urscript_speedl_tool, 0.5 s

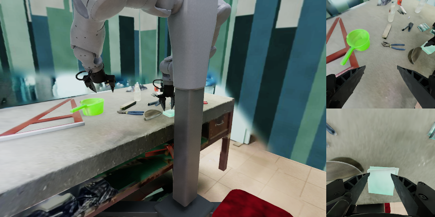R 30 351 1073, -1 100 0, 80 0 59, 53. L -290 206 892, 0 82 57, 100 0 0, 81. Camera 384, 0 31 95, 100 0 0

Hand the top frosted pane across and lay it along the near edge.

speedl(in_tool([-0.003, 0.000, -0.004, 0.00, 0.00, 0.02]), a=5) # right
rq_move(1) # right
speedl(in_tool([0.000, 0.000, 0.000, 0.00, 0.00, 0.00]), a=5) # left
rq_move(1) # left
